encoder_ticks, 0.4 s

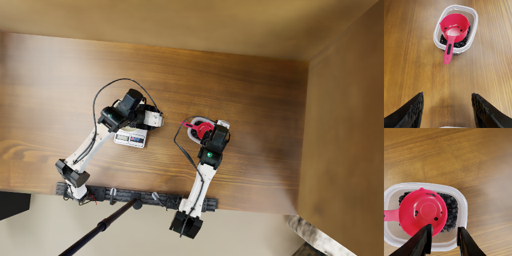R joints -16 85 68 -49 0 3, 336 -347 157, 39 -11 -91, -31 -95 -2, 23. L joints -32 121 117 -59 34 54, 375 -97 216, 2 -68 -73, -100 5 -8, 50. Camera 271 -250 1342, 7 1 -100, 10 -99 0
1866,3020,2824,1489,2053,2081,23,1685,3423,3379,1374,2438,2662,50

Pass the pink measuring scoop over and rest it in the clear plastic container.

1866,2973,2830,1487,2052,2081,24,1685,3423,3379,1374,2438,2662,51
